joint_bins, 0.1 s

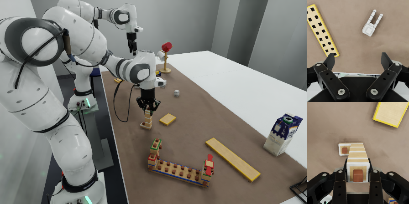R joints 17 -16 14 -146 3 130 -18, 364 -183 104, 1 -1 -100, 73 -68 1, 32. L joints 34 -30 -30 -127 -15 100 9, 421 404 277, 0 0 -100, 7 -100 0, 87. Camera 146 -903 647, 28 80 -53, 95 -33 0

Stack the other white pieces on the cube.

128 128 128 128 128 128 128 0 128 128 128 128 128 128 128 255
